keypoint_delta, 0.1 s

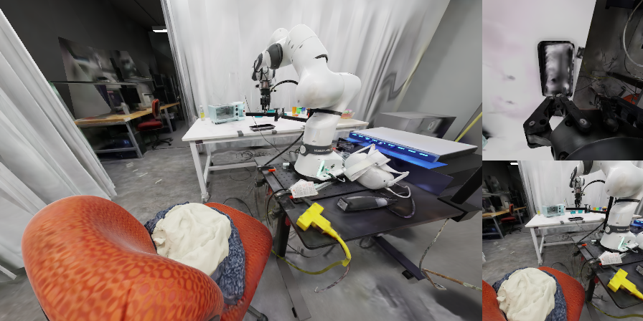R 201 179 1286, 0 100 -2, 29 -2 -96, 52. Camera 373, -2 47 88, 100 5 0

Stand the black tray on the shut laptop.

R505548493498498508501501500
